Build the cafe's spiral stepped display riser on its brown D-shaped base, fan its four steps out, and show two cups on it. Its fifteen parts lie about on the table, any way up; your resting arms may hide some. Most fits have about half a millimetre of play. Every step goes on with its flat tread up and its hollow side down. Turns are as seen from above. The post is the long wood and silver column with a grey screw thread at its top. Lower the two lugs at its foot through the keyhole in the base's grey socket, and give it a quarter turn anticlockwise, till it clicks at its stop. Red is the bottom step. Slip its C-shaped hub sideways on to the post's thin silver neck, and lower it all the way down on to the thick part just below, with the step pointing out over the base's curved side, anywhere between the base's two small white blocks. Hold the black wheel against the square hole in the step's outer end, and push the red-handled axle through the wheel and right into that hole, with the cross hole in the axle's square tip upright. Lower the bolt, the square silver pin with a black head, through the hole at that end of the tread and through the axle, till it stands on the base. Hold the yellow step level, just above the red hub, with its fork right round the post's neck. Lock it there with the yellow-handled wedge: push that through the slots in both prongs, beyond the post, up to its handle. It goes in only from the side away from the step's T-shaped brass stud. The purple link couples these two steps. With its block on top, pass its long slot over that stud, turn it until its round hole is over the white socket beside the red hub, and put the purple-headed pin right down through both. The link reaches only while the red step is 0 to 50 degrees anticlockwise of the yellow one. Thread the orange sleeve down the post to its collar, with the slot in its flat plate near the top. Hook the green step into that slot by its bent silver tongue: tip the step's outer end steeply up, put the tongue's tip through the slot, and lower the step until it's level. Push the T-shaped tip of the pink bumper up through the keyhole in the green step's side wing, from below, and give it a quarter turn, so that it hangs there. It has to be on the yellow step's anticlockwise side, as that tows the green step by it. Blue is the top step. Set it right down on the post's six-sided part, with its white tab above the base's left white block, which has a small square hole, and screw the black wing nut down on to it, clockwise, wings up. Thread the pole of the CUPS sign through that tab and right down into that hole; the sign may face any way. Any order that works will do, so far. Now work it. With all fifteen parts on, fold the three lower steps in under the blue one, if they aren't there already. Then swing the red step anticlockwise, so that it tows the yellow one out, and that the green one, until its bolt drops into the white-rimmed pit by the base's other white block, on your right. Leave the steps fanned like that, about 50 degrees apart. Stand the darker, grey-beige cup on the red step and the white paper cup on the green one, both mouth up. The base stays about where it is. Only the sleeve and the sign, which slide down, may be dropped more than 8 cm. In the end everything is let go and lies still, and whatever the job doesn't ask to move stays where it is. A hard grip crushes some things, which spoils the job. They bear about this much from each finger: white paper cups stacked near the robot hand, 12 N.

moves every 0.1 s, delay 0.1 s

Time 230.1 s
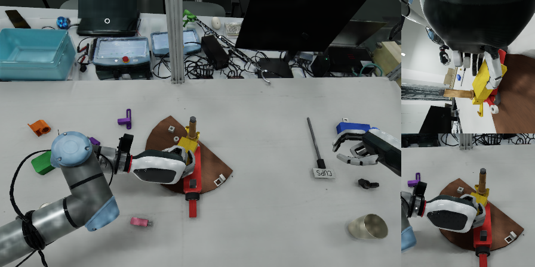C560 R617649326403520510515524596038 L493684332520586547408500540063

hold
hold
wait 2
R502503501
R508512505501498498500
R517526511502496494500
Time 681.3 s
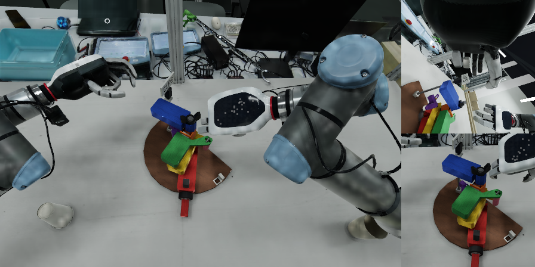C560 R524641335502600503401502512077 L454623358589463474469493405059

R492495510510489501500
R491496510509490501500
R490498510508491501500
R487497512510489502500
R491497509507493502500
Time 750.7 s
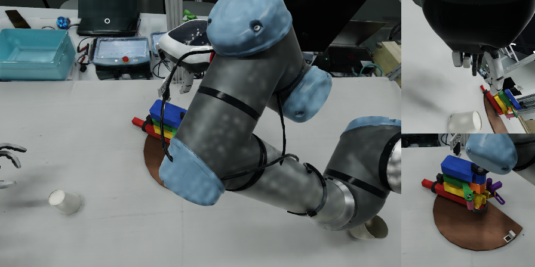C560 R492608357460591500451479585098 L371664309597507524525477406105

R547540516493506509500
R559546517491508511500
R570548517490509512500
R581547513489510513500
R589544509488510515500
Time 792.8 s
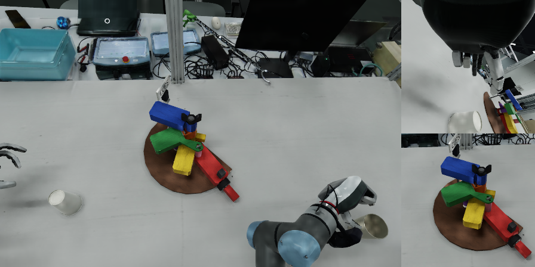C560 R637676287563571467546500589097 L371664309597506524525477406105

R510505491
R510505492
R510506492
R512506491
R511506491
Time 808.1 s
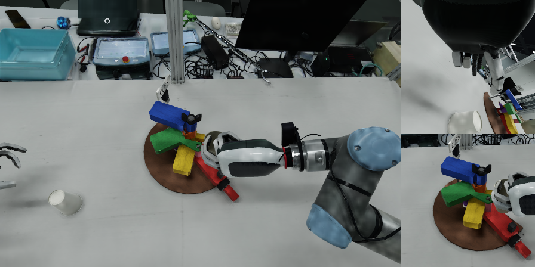C560 R523650328473571565408500461075 L371664309597506524525477406105

R501505501
R501504501
R501504501
R501504501
R500504501
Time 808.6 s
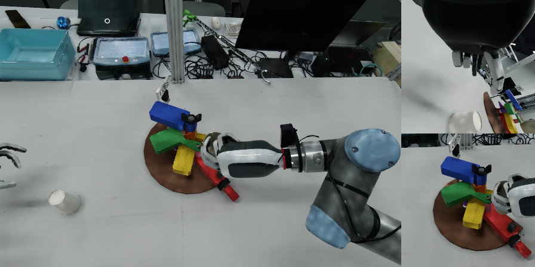C560 R523652328473571565408500461075 L371664309597506524525477406105

R501504501
R500504501
R500503500
R500504501
R500503501
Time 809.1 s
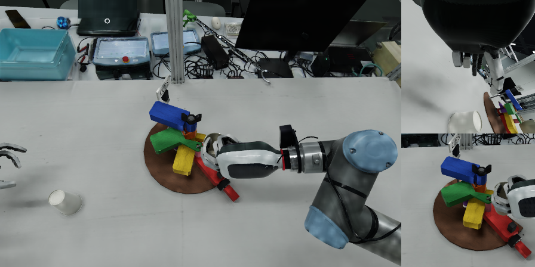C560 R523653328473571565408500461075 L371664309597506524525477406105

R501504501
R501504500
R501503500
R501502501
hold
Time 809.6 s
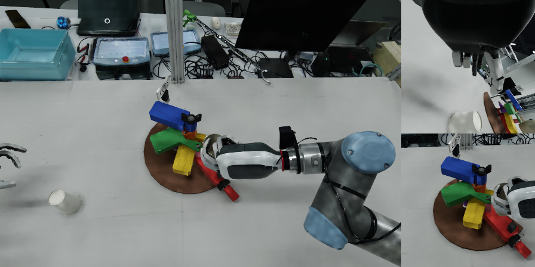C560 R523654328473571565408500461075 L371664309597506524525477406105

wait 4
R500505500
R500509500
R500512500
R500511499
R500510499
R499509499
R499509499499500500500
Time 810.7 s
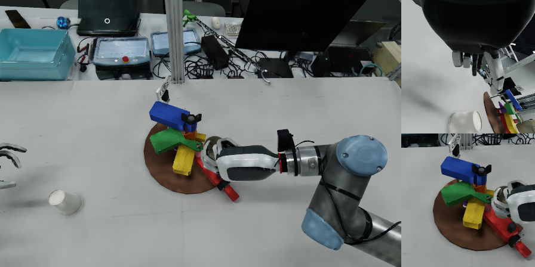C560 R524659328473571565408501462075 L371664309597506524525477406105

R499508499
R500507499
R500506499
R500506499
R499505498
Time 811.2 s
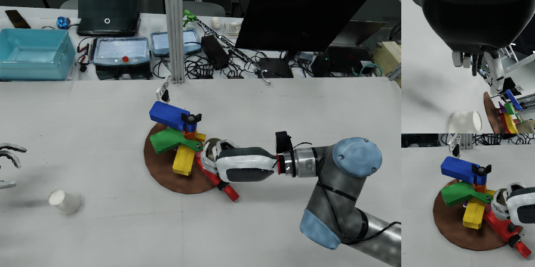C560 R524662328473571565408500462075 L371664309597506524525477406105

R499505499
R499504499
R500504499
R500504498
R500504499
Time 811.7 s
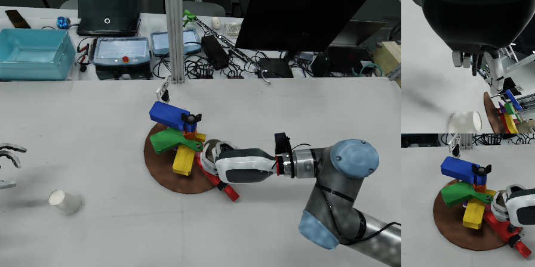C560 R524664328473571565408500462075 L371664309597506524525477406105

R499504499
R499503499
R499503499
R499503499499500500500
R500504499
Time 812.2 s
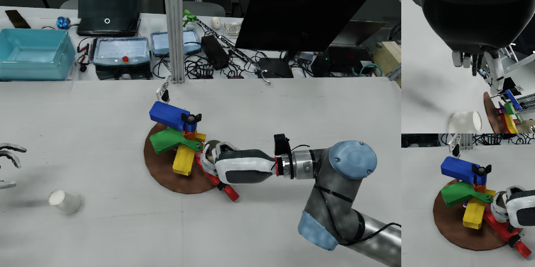C560 R524665328473571565408500462075 L371664309597506524525477406105

R499503499
R499503499
R499503499
R499503498
R499502498
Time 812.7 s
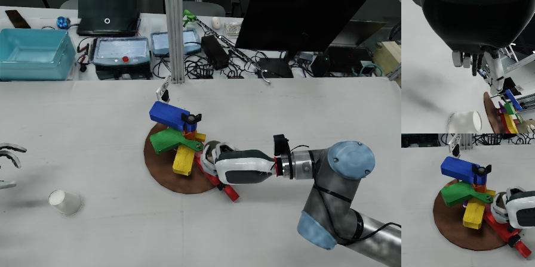C560 R524666328474572564408500462075 L371664309597506524525477406105

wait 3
R499501499
R499502500
R499503500
R499503500
R499502499
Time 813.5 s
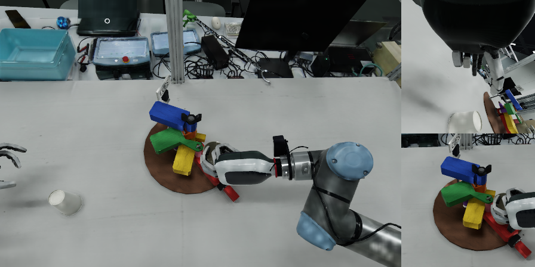C560 R524667328474572564408500462075 L371664309597506524525477406105

R500502500
hold
R500502500
R500503500
R500503500
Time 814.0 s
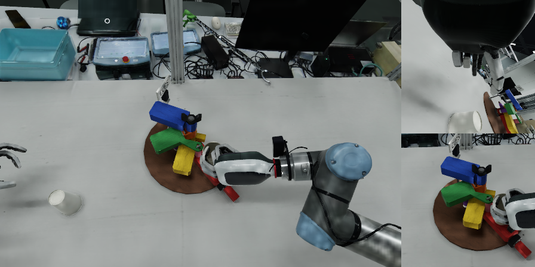C560 R523668328473572564408500462075 L371664309597506524525477406105

R500503500
R500503499
R500504499
R500502500
R500502500
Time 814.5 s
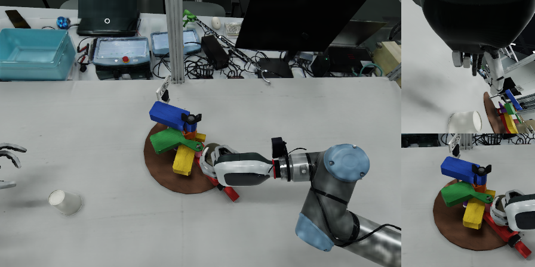C560 R523669328473572564408500462075 L371664309597506524525477406105

R501503500
R500500500
hold
R500499500
hold
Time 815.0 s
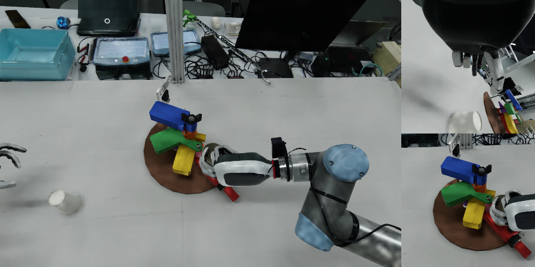C560 R523669328473572564408500462075 L371664309597506524525477406105

hold
R501499500500500500509
R501499500500500500509
hold
hold
